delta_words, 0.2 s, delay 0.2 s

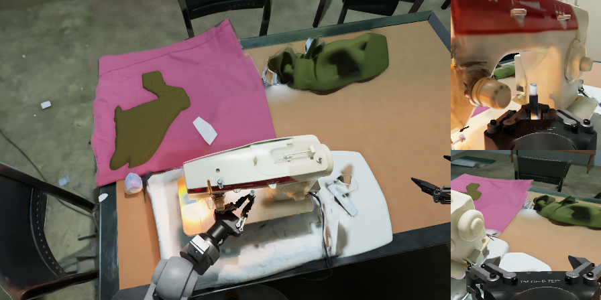R 466 646 286, -41 58 70, 85 -3 52, 102. L 72 813 270, 63 22 75, 76 1 -65, 13. Camera 948, 0 89 46, 100 0 0

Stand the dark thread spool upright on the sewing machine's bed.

L down 2 tipaway 0 close 13
